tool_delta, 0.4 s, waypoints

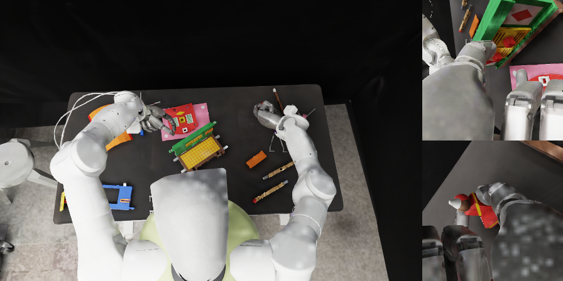R 255 1177 590, -1 34 94, 100 1 1, 20, tips -39 -79 198, -37 -106 197, -20 -74 103, 1 -77 96, 20 -84 87. L -144 1085 419, 60 54 -59, -6 76 64, 41, tips -47 69 201, -46 119 201, -20 74 102, 0 76 96, 18 82 86. Camera 1217, 1 94 33, 100 -1 0

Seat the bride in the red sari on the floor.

R516489482502500499480m500500500 L500500500500500500499t500500500i500501500
